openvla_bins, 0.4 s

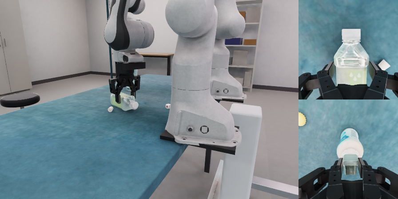R -102 -239 1160, 21 94 26, 1 -27 96, 28. L -98 -3 867, 0 96 27, -78 17 -61, 62. Camera 276, 0 -96 -27

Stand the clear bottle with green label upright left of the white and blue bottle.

128 129 128 128 126 128 149 127 126 128 128 127 128 23
